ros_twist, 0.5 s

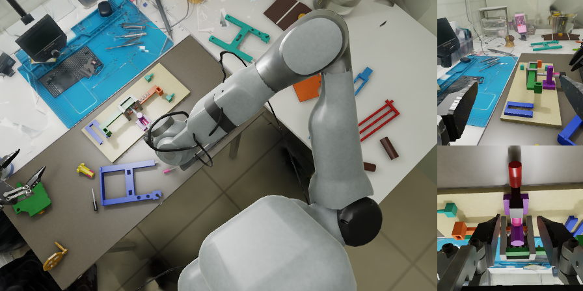R 470 24 97, 53 11 -84, -18 98 1, 40. L 526 328 213, 41 -90 -17, -91 -42 0, 79. Camera 98 34 1074, 22 -14 -96, -55 -84 0

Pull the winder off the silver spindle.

right_twist: {linear: {x: 0.001, y: -0.002, z: -0.003}, angular: {x: -0.03, y: 0.00, z: 0.05}}
right_gripper: {position: 0.040}
left_twist: {linear: {x: 0.000, y: 0.000, z: 0.000}, angular: {x: 0.00, y: 0.00, z: 0.00}}
left_gripper: {position: 0.080}
